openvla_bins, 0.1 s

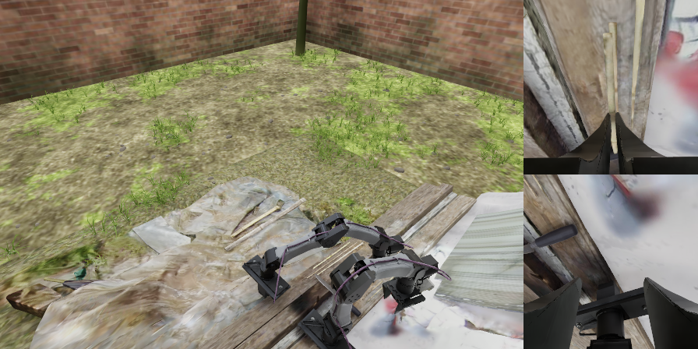R 496 488 1105, 14 77 62, 30 56 -77, 59. L 524 488 1360, 18 87 47, 58 29 -76, 5. Camera 1310, 0 -78 -62

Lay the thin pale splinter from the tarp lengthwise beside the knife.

128 128 128 129 128 129 176 124 133 135 128 125 130 0
